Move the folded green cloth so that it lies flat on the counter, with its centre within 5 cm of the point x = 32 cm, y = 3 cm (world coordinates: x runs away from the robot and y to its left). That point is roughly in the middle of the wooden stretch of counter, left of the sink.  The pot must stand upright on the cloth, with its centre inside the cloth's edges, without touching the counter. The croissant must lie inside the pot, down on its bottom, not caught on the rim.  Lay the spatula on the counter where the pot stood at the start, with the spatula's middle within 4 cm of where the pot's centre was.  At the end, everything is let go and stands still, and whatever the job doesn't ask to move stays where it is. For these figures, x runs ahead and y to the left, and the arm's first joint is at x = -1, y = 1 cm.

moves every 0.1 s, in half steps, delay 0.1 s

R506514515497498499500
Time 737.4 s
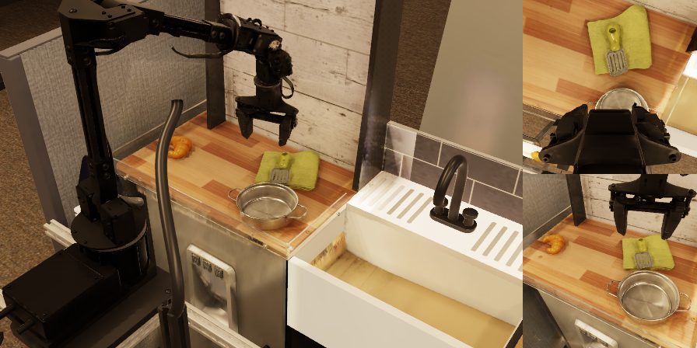C536 R501643470498599512406495533049

R512526530497496499500
R515540544495492498500
R517548552493488499500
R517550557491488500494
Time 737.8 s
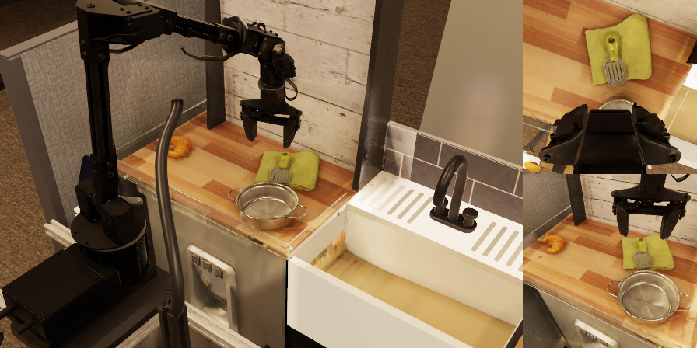C536 R503649477499600509404497529049

R517550552490488499494
R512532535495492498500
R508530527496494500500
R512528530496496500500
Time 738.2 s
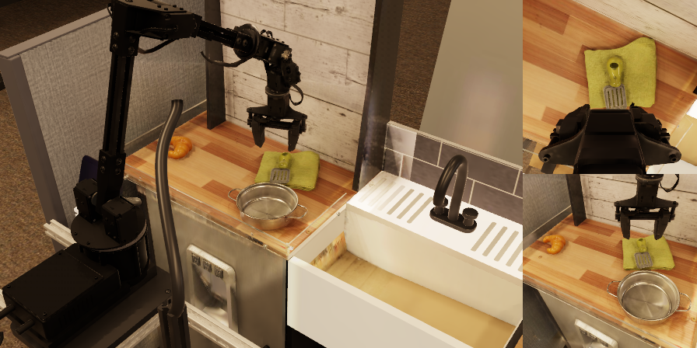C536 R506656484500600504403499523044

R509530529496496500500
R508528523496496500500
R506516515
R504514512499498498500
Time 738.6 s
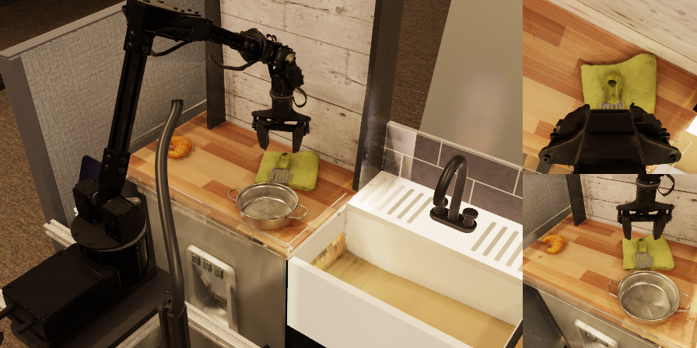C536 R507660488500600502402499521044

R504516512
R504518512498498501500
R504518512
R504516512497496499500
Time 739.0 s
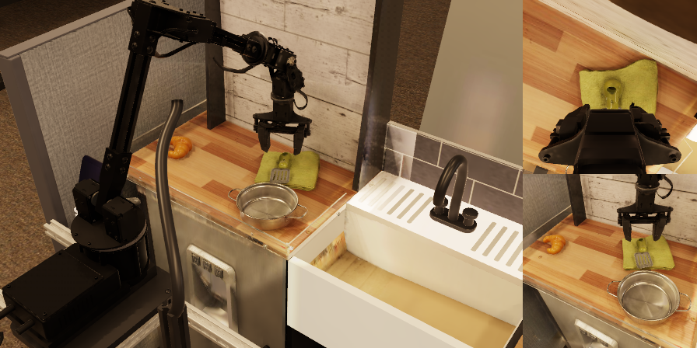C536 R508662490500600501402500520044

R504518512
R503514510
R503508505
R503504505
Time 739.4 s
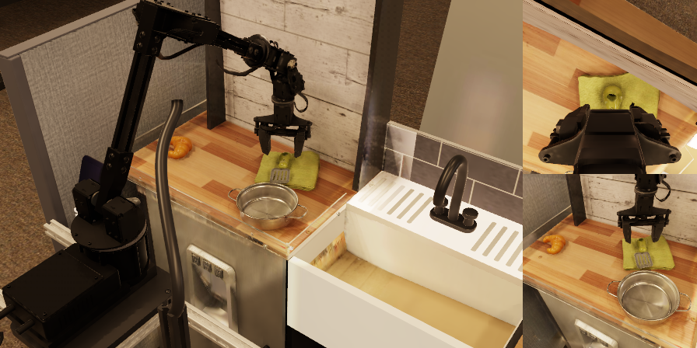C536 R508664491500600500402500519044

R505504504
R504506503
R502506504
R501504502
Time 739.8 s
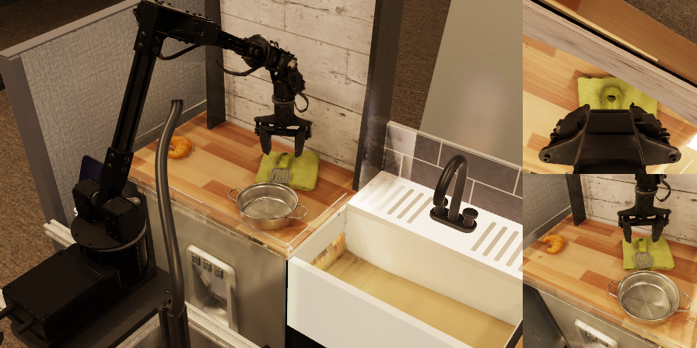C536 R508664491500600500402500519044

hold
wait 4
R501510502
R503520501
R502524499
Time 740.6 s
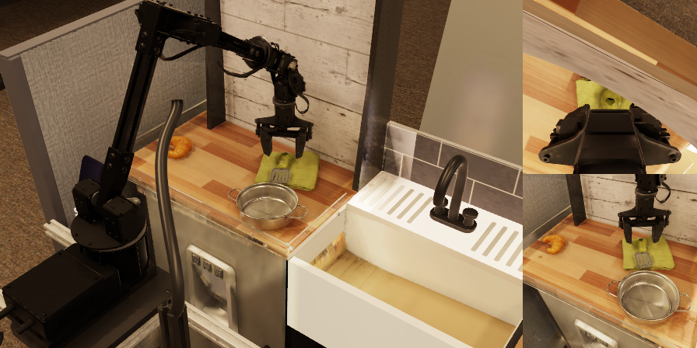C536 R509666492501600501402501519044

R501522497
R499518498
R498516496
R500510496498500501460
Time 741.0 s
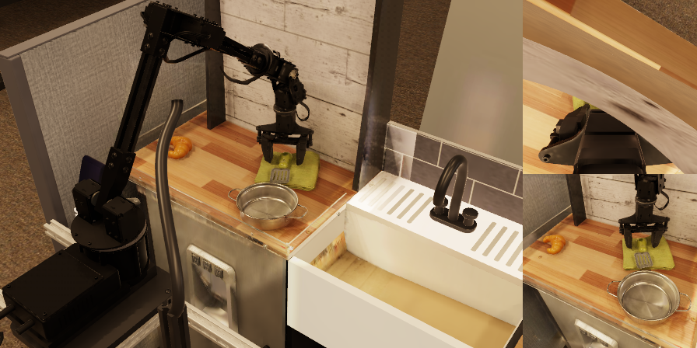C536 R509670492501600501402501518044

R500504496498500501460
R500502496498500501472
R498502496499500503480
R498502496501500502480
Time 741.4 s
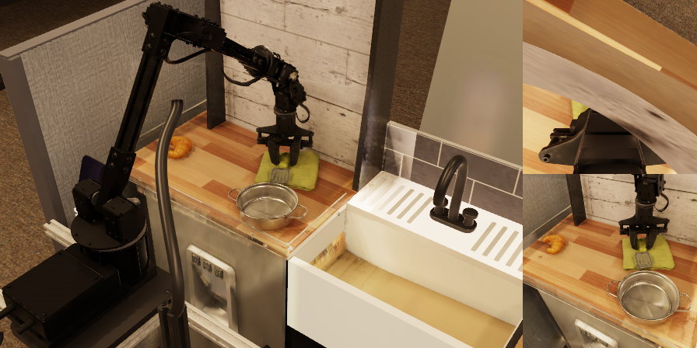C536 R509670492501600501402501518021

R498502496500500500480
R499488498
R500474500
R500466500
R500462500
R501470502
R501484502
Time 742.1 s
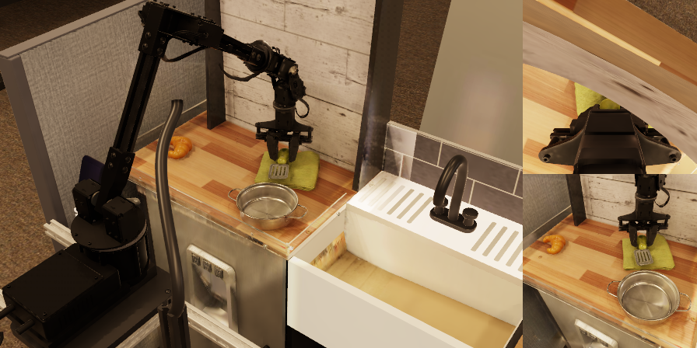C536 R508666492500600500402500518021

R500490500
R500492500
R500492500
R500492500
R500494500
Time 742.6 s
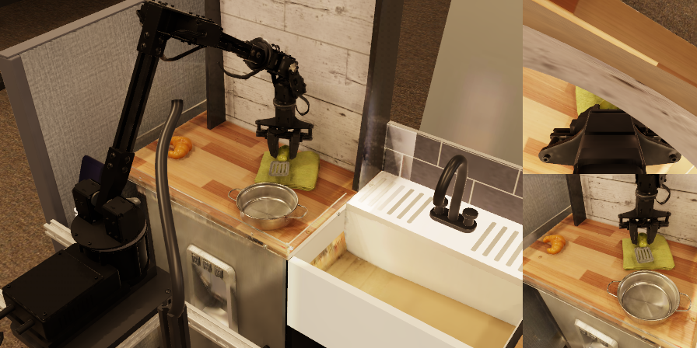C536 R509666492501600500402501518021

R500496500
hold
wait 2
R482500501
R462500500
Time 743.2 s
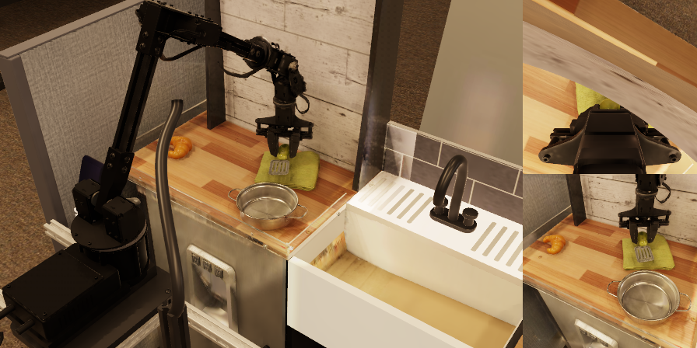C536 R508665492501600501402501518021

R446500504
R434504504
R429504504
R431502503
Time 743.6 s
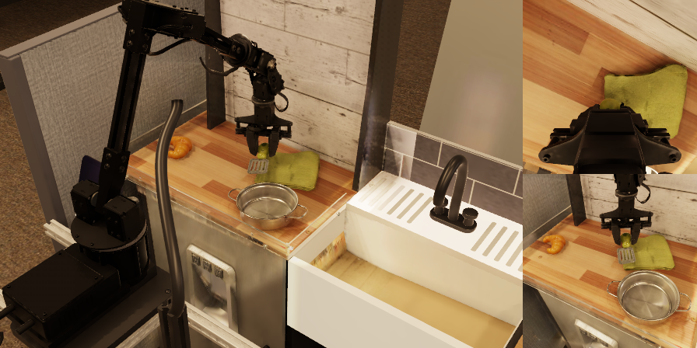C536 R496665492501600500402501519021

R430504501
R430504501
R430506501
R433508502
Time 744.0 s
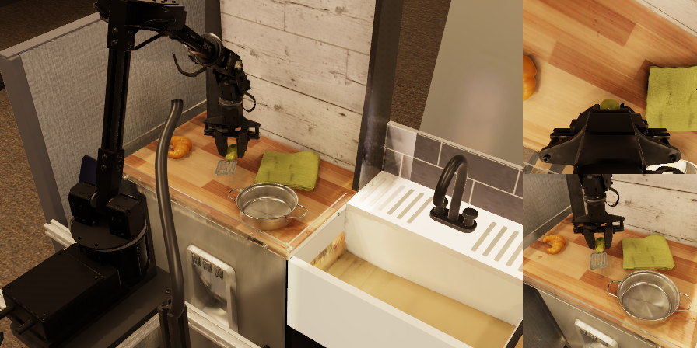C536 R483665492501600500402501519021

R458506502
R467508502
R467512502
R465514498
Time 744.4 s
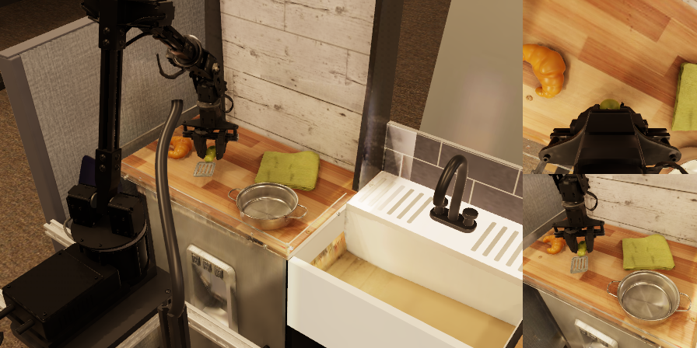C536 R475667492501600500402501518021

R470512500
R482508501
R491510500
R495516498
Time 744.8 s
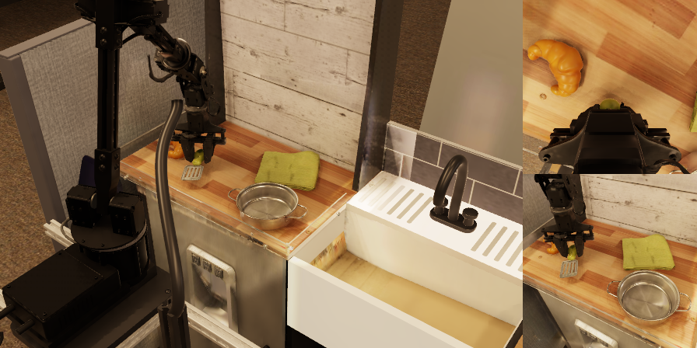C536 R471668493501600501402501518021

R493520499
R493520499
R494522497
R494522497
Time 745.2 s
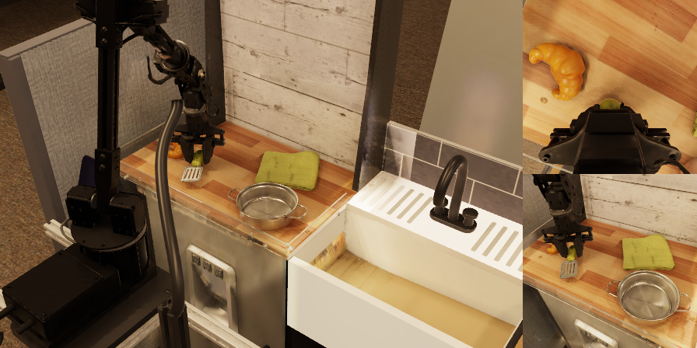C536 R471670493502600503402501518021

R495516498498502501515
R496510497498502501515
R496508497498500501512
R496508497
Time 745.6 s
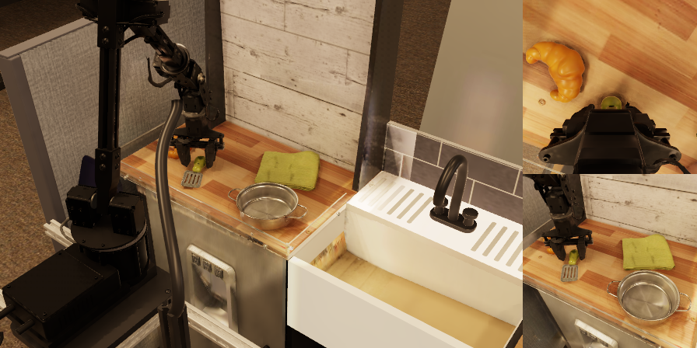C536 R470671493501600502402501518035

R499508498
R497508499
R497506499
hold
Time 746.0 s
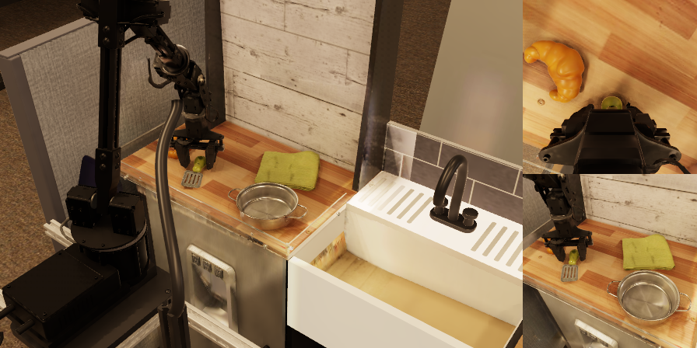C536 R470671493501600502402501518035

hold
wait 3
R502468508504500500500
R506436519510500497500
R525444512505500497500
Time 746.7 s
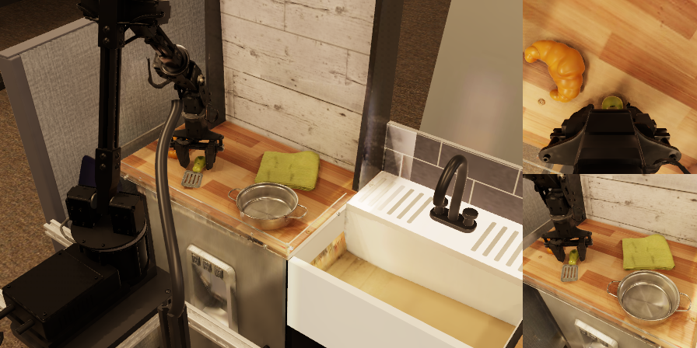C536 R470669492501600501402501518035

R542462502
R555482493500500500500
R569488488498502501500
R570492487496504502500
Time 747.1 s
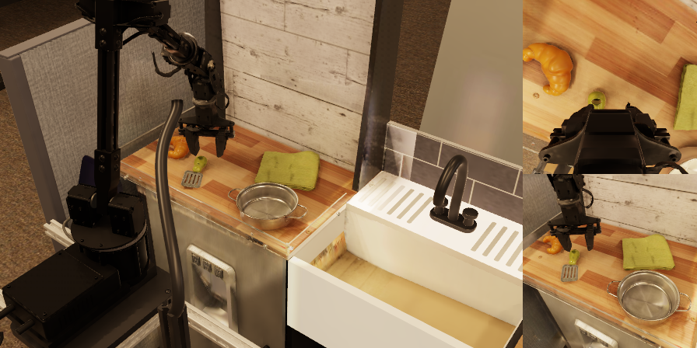C536 R479664492502600502401501517035

R569494488
R569500488498502501506
R569504488498502501506
R569504490498502501505
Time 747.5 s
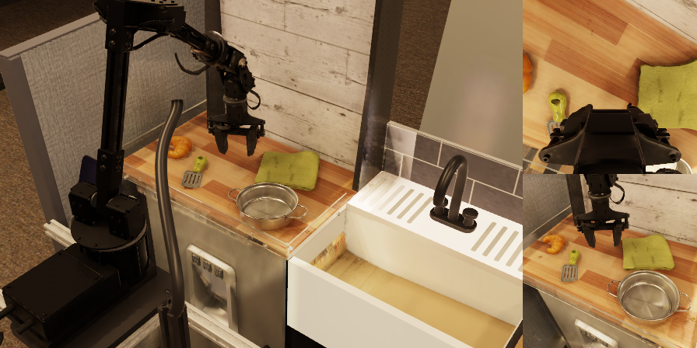C536 R491664491502600502402501517040

R568502491
R544500492
R536502492
R538504495
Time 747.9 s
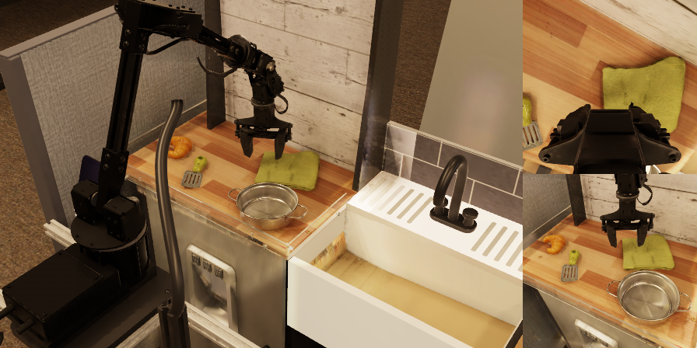C536 R501664490501600501402501518042

R538504495
R532504492
R524504494
R519504494
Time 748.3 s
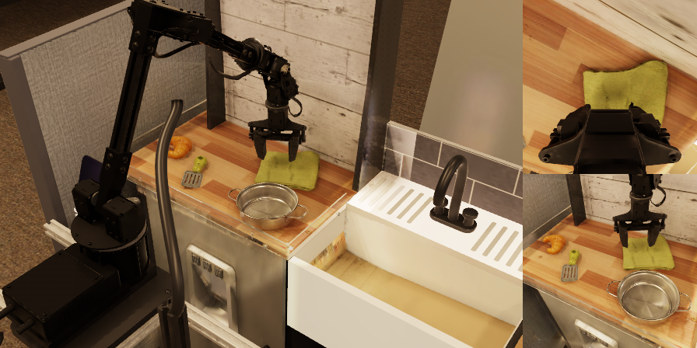C536 R506666489502600501402501519042

R518506495
R519506497
R518506495
R516506496
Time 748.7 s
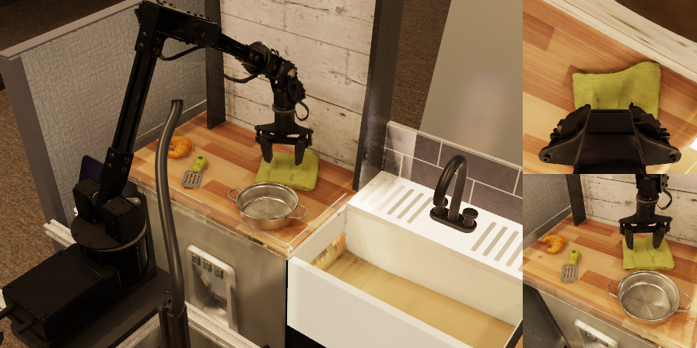C536 R509667489501600501402501518042

R512500498
R508498498
R506496499
R506496499
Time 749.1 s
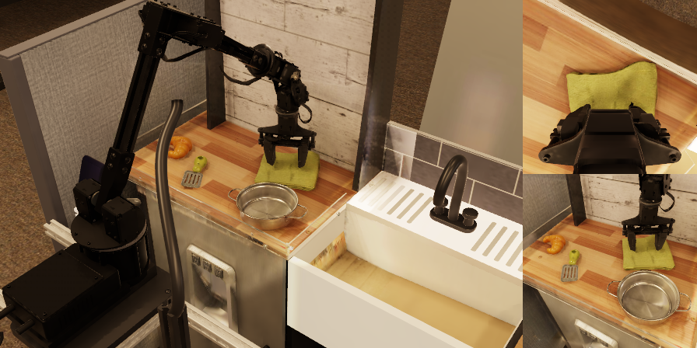C536 R510668489501600501402501519042

R506496499
R506496499
R505498497
hold
hold
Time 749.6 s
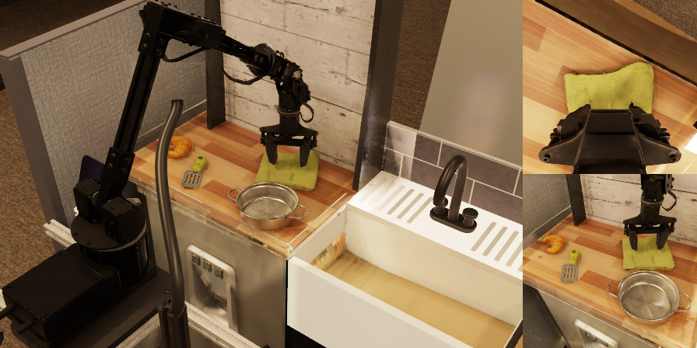C536 R511668488501600501402501518042

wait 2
R500510500
R498520501
R500524500
R500526500
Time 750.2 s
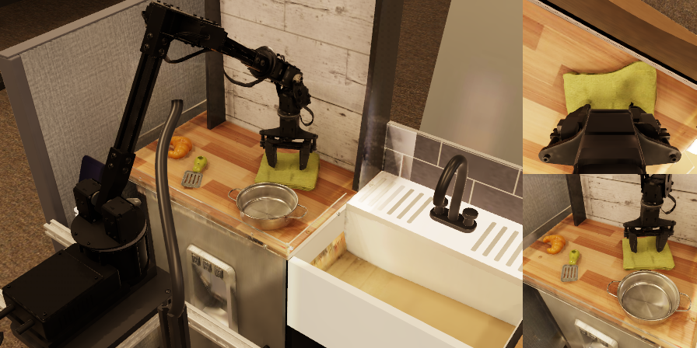C536 R510670488500600500402500518042

R500520500
R500518500
R493516499
R485512497
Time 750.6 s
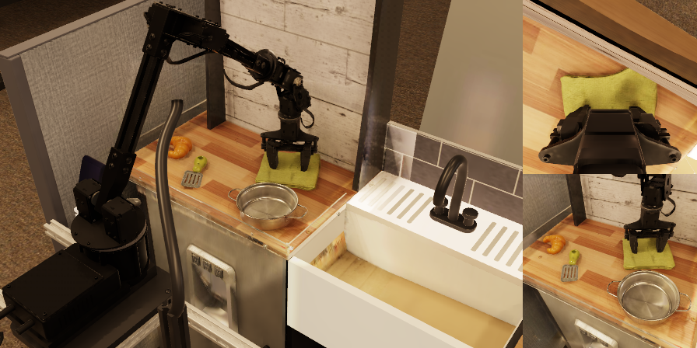C536 R511671489502600502402502518042

R469512494
R455512488
R435512485
R423512487
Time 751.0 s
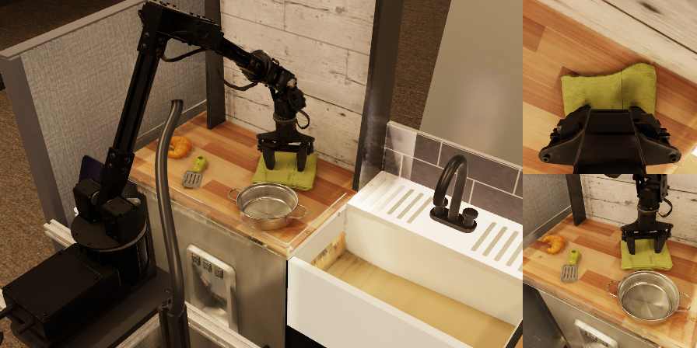C536 R507670488504600504402503520042

R425512491495498503500
R433512493495498503500
R453512493496496505500
R465512494
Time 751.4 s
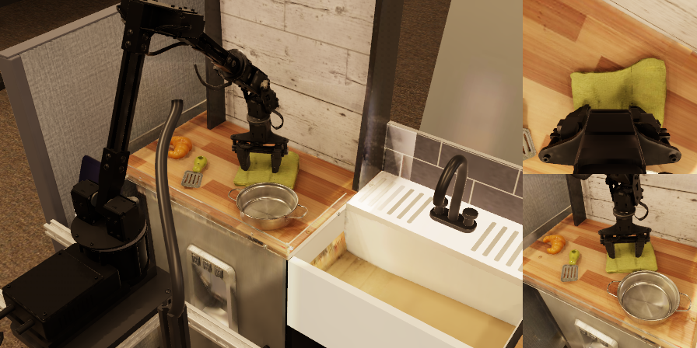C536 R497670488504600504402503519042

R468514492
R473498492
R479486491
R484476495
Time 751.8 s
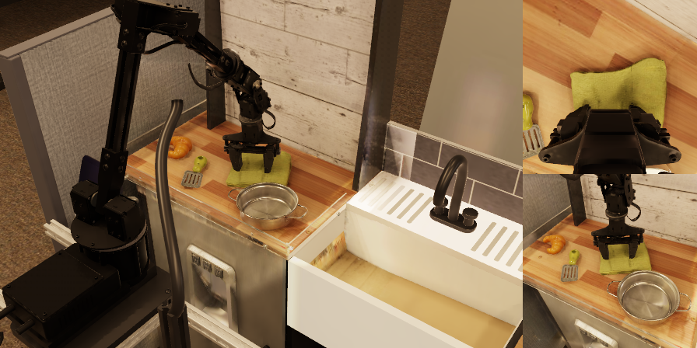C536 R494670487502600502401502517042

R492468498
R494476501
R496488502
R496496502
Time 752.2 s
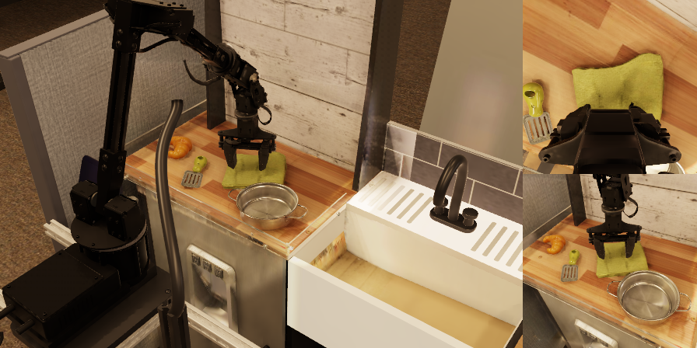C536 R493667486501600500401501517042

R496494502
R496496502
R496496502
R496496502
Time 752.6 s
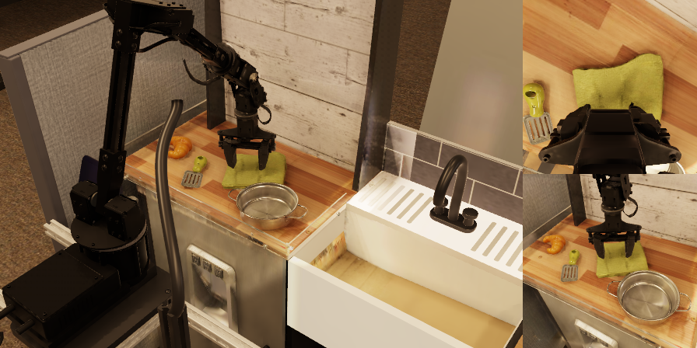C536 R492667486501600501401501517042

hold
hold
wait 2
R511490487498490501500
R522480474497478504500
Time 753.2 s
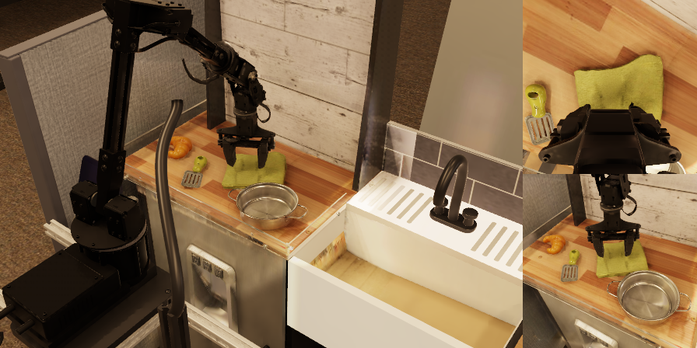C536 R492666486501600500401501515042

R533480469498468505500
R544484463498466508500
R542488464499466510492
R541490466500468509492
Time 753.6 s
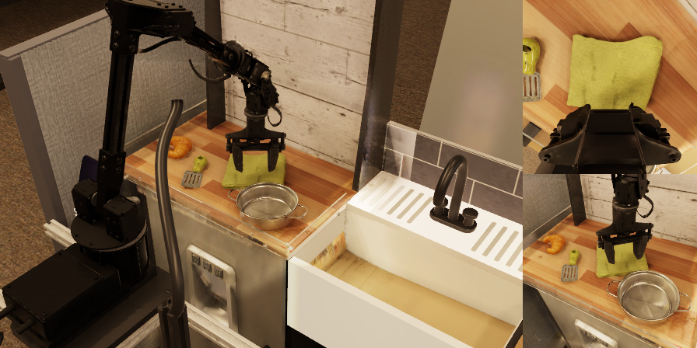C536 R497664477495600494401494487039

R542492468499468507492
R541494466500466509495
R539496467500470509500
R535498472501478506500
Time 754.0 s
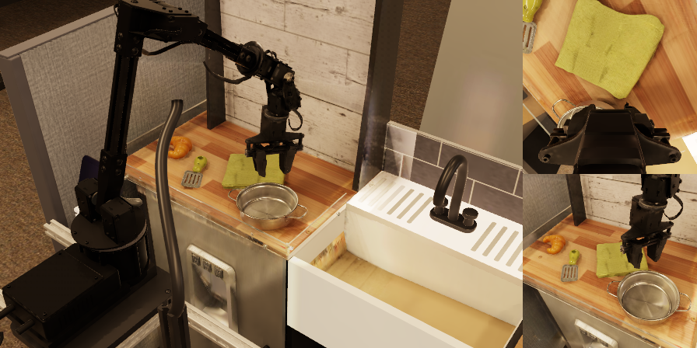C536 R505661471491599493408489463031

R529500478501480506500
R519502485500488504500
R516506487499492503500
R514510488499490503500
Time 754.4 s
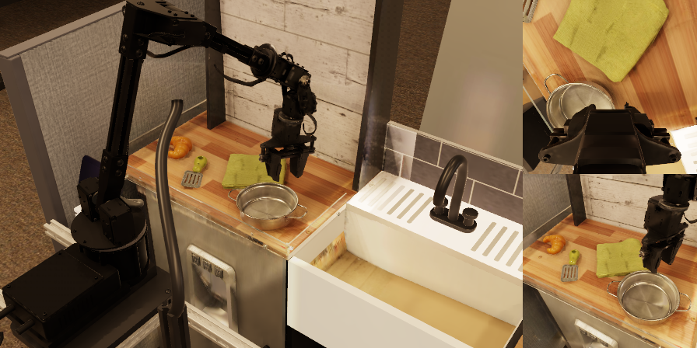C536 R508661468488599492413486453031

R514512488499490503500
R512512489499492503500
R513512491501492502500
R515510490501490502500
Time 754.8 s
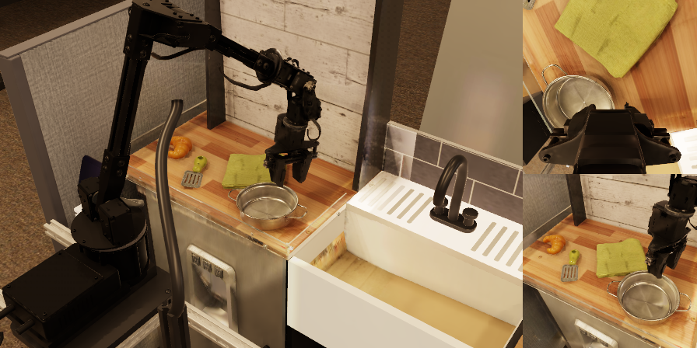C536 R509663466486599491416483448031

R513508491501494502500
R512506496
R508504498
R506504499
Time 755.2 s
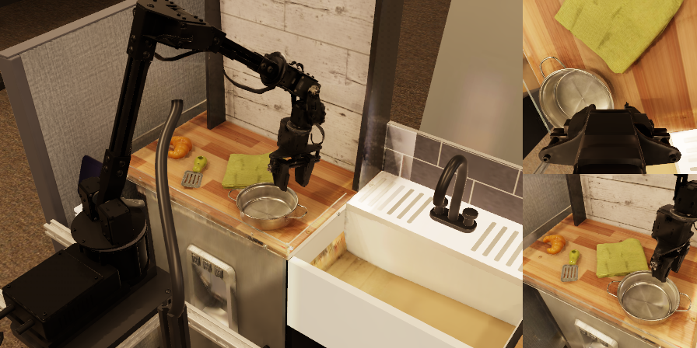C536 R510663465486599491417483447031

R506504499
R506504499
R504502500
hold
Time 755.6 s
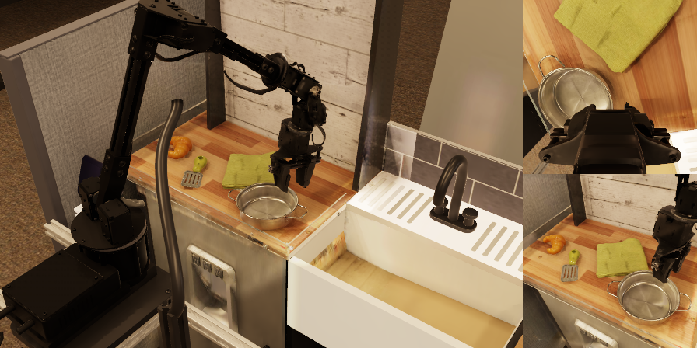C536 R510664465486599491418483446031

hold
R499512498
R498524496
R495528496
R494526497
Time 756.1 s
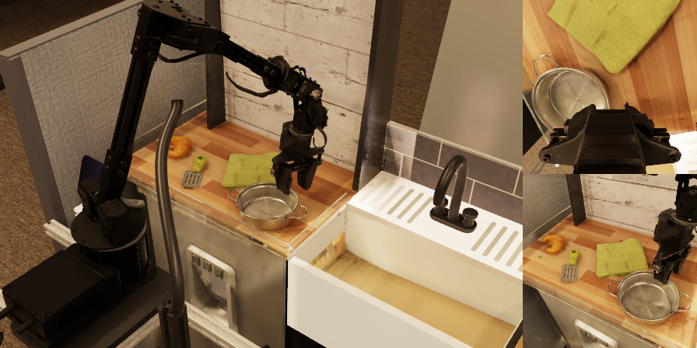C536 R511666466487599492417484446031

R494522497
R494518497
R495510498498500501469
R495504498498500501469
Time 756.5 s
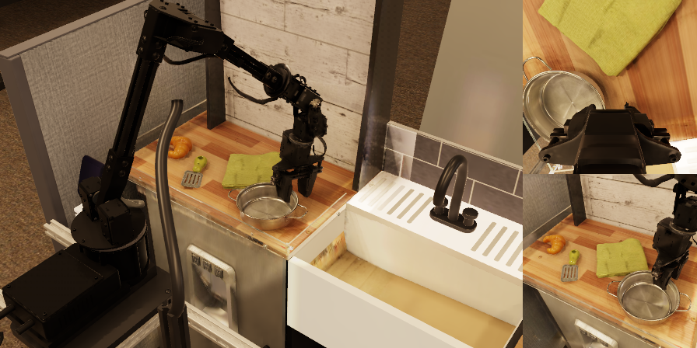C536 R511669465487599491418484446016

R496504497500500500485
R496504497
R496502497500500500495
R496502497
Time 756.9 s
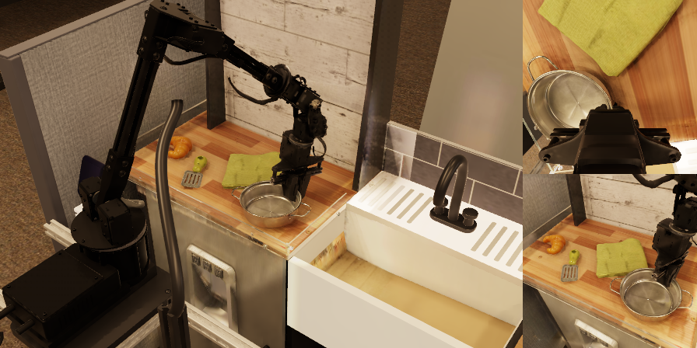C536 R511669465487599491417484446006

R496488497
R497472499
R499462498
R500456500
R504468503
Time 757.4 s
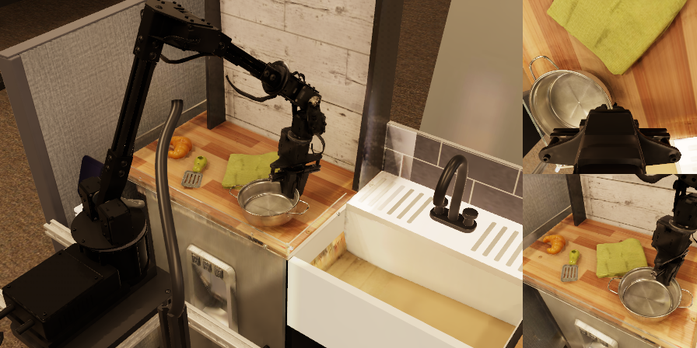C536 R510666464485598490418482446006

R504482503
R500490500
R500490500
R501492502
R501490502
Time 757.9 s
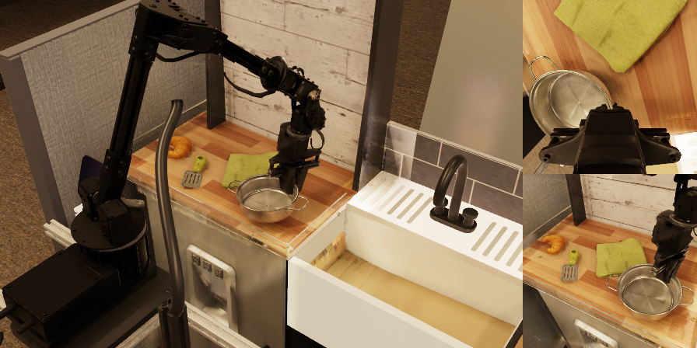C536 R510665464485598490418482446006

R500494500
R501494502
hold
hold
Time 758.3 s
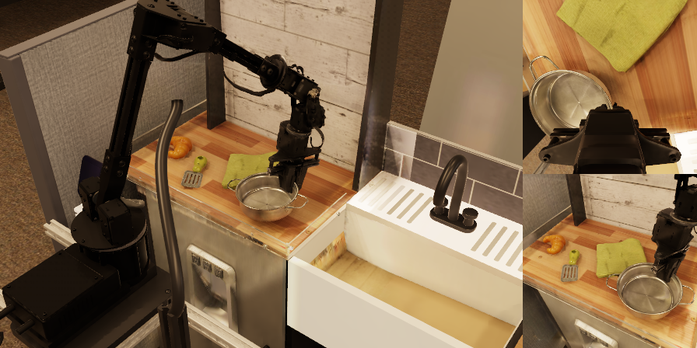C536 R509664464485598490418482446006

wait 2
R499502519500510500496
R498502538500520500496
R497502554500530500496
R493506563501534502496
